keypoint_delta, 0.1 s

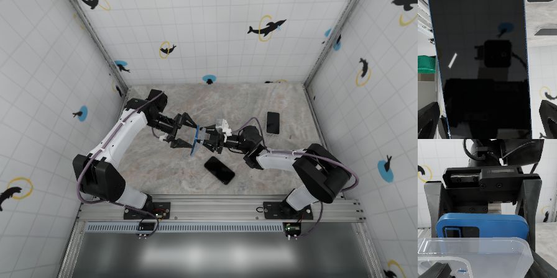R -53 608 363, -98 -11 18, 18 1 98, 51. L -85 614 364, 83 54 -14, 18 -2 98, 87. Camera 852, -3 87 49, 100 4 0

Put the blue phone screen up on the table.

R500500500507500540493499460 L503498499500503500496501492
